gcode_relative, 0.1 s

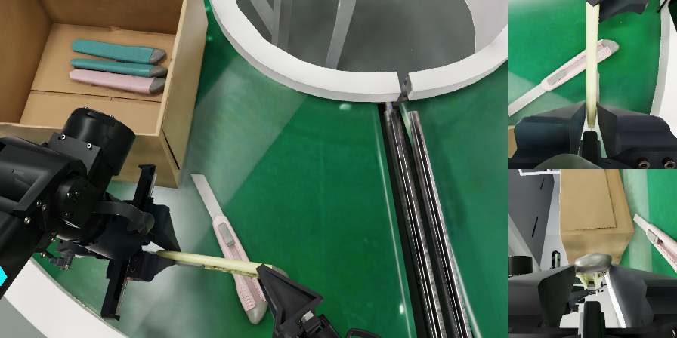R 360 -17 115, 72 69 -7, -9 -1 -100, 34. L 368 101 118, -3 -40 -91, -100 3 2, 11. Camera 266 -15 698, 37 5 -93, 13 -99 0

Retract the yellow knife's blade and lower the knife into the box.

T1 G91 G1 X-1.4 Y1.6 Z0.1 A0.0 B0.0 C0.4 S21.5
T2 G91 G1 X-0.6 Y-9.9 Z1.3 A-0.8 B0.2 C-0.2 S10.1
